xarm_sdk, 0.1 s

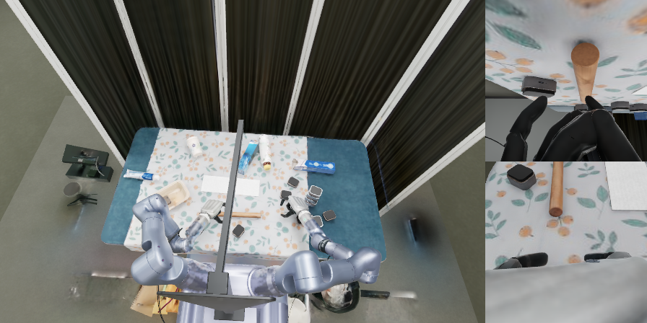R 370 -208 48, -6 76 -64, 100 4 -5, 44, tips -14 90 125, -25 126 141, -30 80 93, -38 85 71, -52 85 59. L 316 69 50, -10 -78 -62, 99 -11 -3, 43, tips 22 89 121, 42 127 137, 34 78 80, 43 82 63, 56 84 49. Camera -140 -34 1329, 52 3 -86, 7 -100 1
right.set_servo_cartesian([370.0, -207.9, 48.4, -175.6, -49.9, 88.9])
right.set_gripper_position(373)
right.move_thumb(-13.5, 90.3, 124.7)
right.move_index(-25.4, 126.4, 141.1)
right.move_middle(-29.5, 79.9, 93.5)
right.move_ring(-37.7, 84.9, 71.2)
right.move_little(-51.9, 84.8, 58.7)
left.set_servo_cartesian([315.9, 69.3, 50.4, -177.2, 51.7, 86.0])
left.set_gripper_position(368)
left.move_thumb(22.4, 89.2, 121.1)
left.move_index(42.1, 126.6, 137.1)
left.move_middle(34.1, 78.2, 80.1)
left.move_ring(43.4, 81.6, 63.4)
left.move_little(56.1, 83.6, 48.6)

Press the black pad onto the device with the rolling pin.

right.set_servo_cartesian([370.2, -208.0, 48.6, -175.7, -49.9, 89.1])
right.set_gripper_position(359)
right.move_thumb(-13.6, 90.0, 125.0)
right.move_index(-25.3, 126.8, 141.1)
left.set_servo_cartesian([321.8, 75.6, 50.7, -176.4, 52.7, 89.0])
left.set_gripper_position(354)
